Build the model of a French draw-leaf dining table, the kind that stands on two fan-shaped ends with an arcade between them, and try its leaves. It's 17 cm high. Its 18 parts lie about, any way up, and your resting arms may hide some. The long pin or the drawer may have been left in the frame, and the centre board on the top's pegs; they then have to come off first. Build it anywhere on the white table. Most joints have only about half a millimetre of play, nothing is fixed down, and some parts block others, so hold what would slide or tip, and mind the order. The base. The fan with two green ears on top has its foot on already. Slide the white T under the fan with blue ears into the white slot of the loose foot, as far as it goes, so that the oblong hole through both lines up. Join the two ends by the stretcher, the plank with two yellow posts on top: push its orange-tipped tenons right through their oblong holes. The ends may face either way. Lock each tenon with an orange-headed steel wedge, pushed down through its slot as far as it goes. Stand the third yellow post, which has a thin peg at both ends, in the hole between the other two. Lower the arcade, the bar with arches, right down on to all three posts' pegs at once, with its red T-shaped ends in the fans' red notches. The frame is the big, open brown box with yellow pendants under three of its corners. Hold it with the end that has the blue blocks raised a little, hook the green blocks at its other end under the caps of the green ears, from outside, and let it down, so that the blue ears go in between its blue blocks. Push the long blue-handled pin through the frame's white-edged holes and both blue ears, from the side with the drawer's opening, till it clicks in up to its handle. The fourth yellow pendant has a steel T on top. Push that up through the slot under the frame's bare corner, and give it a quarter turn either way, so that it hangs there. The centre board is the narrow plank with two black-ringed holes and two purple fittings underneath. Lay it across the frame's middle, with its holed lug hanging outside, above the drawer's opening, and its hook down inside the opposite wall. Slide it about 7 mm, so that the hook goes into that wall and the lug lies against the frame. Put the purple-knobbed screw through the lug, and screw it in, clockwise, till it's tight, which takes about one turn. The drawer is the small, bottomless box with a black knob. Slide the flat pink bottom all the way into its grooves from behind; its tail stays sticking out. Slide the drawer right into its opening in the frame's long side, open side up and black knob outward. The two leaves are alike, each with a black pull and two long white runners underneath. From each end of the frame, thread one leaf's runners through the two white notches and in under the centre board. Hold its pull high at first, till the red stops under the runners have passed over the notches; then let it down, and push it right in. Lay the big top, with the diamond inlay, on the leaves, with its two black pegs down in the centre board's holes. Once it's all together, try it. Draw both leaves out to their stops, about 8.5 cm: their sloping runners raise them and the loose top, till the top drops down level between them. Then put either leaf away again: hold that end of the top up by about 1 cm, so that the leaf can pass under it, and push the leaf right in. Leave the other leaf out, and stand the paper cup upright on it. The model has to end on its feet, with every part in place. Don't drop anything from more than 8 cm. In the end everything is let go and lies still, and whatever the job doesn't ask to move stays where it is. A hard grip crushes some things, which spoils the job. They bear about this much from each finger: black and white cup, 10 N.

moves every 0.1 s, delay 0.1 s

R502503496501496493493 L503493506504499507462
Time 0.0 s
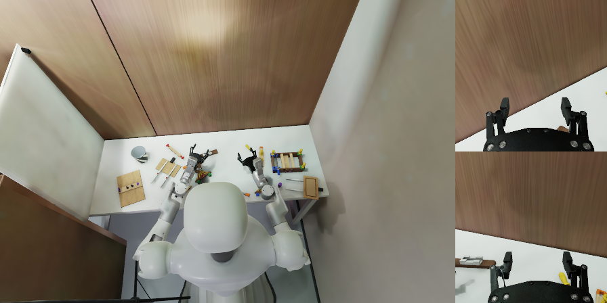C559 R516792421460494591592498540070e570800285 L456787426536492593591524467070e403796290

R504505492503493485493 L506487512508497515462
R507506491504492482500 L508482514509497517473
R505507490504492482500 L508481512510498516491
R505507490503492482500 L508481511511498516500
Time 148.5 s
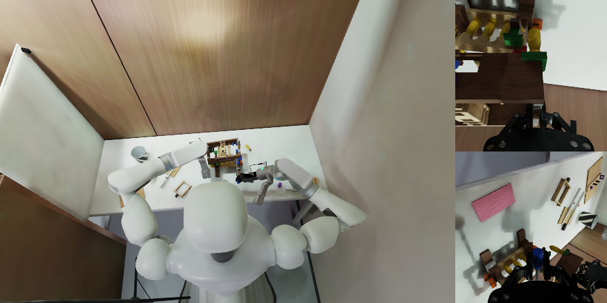C559 R505785372429569512430429495013e612746312 L466785419509586550401515493008e400708336

R501500499
hold
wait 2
R500500493
R500500487
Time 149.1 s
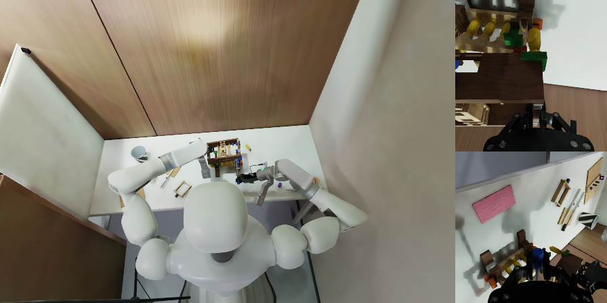C559 R505785371429569512430429495013e612746311 L466785419509586550401515493008e400708336

R501500484
R501500484
R503512491500500502490 L501504500
R505523497500500505490 L502508500
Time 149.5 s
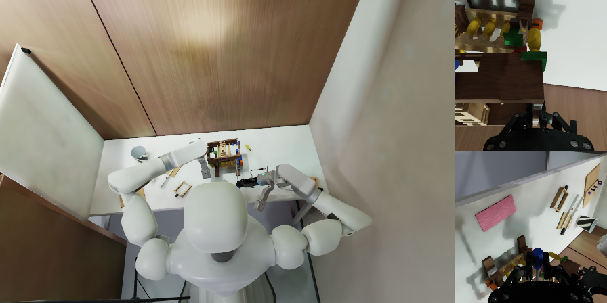C559 R506785365428568512431428495013e614744307 L466785419510586550401515493008e400708336

R507528498498500505490 L502510500
R506524498498501504490 L501509500
R504519499499501503490 L500508500
R503512500 L500505500
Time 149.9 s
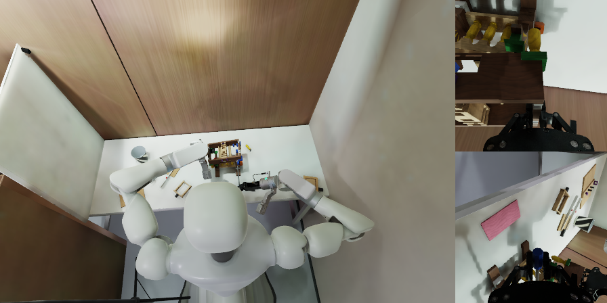C559 R507794365423563512436423495013e616744303 L467788419510586550401515493008e401709337

R503510500500500502490 L500504500
R502509500 L500504500
R503511499499500501490 L500505501
R502509500499500502490 L500504501
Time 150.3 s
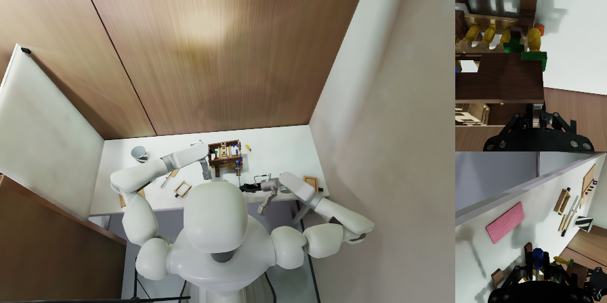C559 R508797365422561512438422495013e616745302 L467789419510586550401515493008e401710337

R502509500 L500504500
R502509499500500501490 L500504500
R501508499500500502490 L500504500
R502506500 L500503500
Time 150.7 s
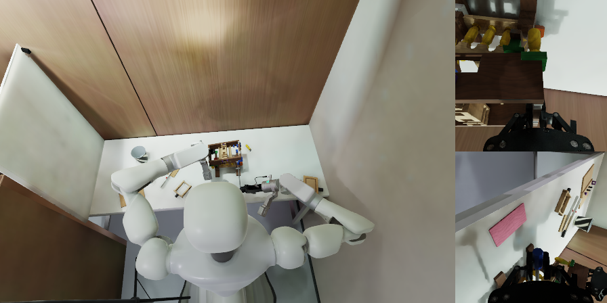C559 R509800364420559512441420495013e616745302 L467791419510586550401515493008e401711337

R502503500
hold
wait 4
L500502500501501501493
L500504500
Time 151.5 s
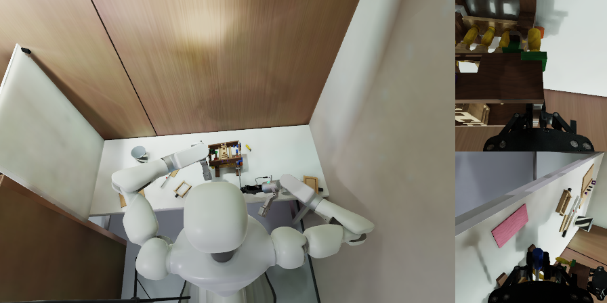C559 R509802364420558512441419496013e616745301 L467791419509586551401515493008e402711338

L501506499
L501507499
L500507499
L500506499
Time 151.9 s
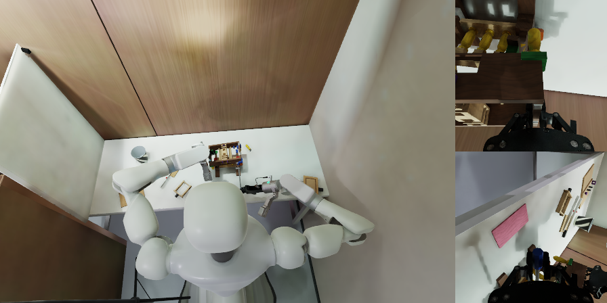C559 R509802364420558512441419496013e616745301 L468793419509586551401514494008e402712338

L500507499
L500508499
L500508499
L502505500
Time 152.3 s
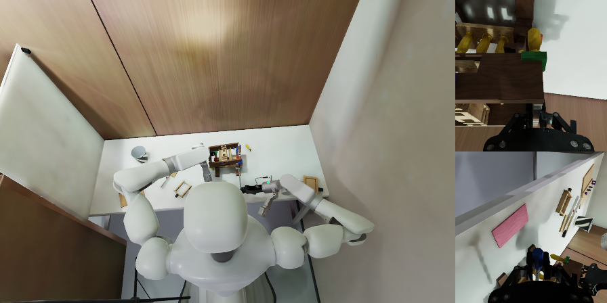C559 R509802364420558512441419496013e616745301 L467796419509586551401514494008e402713338

L503502500
L504500500
L504500500
L503500500
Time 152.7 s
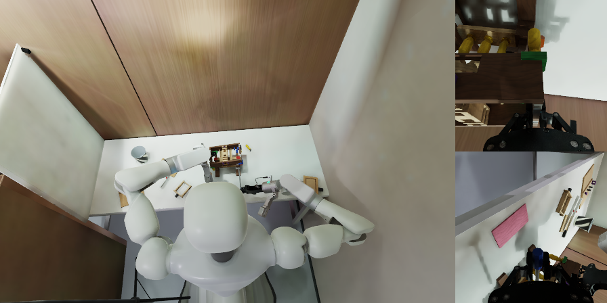C559 R509802364420558512441419496013e616745301 L468797419509586551401514494008e403713339

hold
hold
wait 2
L501500500500500501493
L501500500500500503493
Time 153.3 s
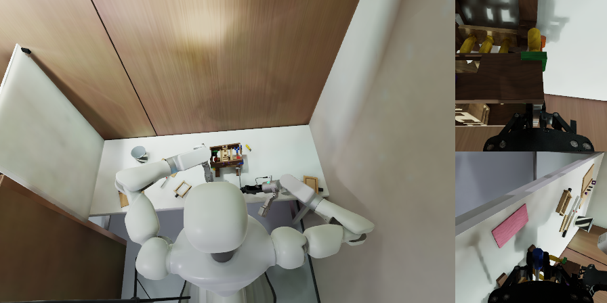C559 R509802364420558512441419496013e616745301 L469797419509586551401514494008e404713339

L501500500500500504493
L501499500500500506493
L501499499499500507493
L502500500499500508493
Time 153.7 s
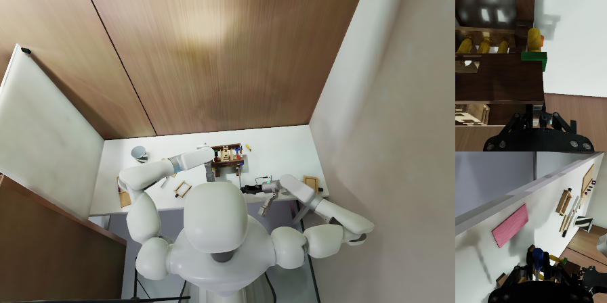C559 R509802364420558512441419496013e616745301 L470797419503586551401508493008e407713341

L502500500500501509493
L501501499500501506493
L499501499
L498502499
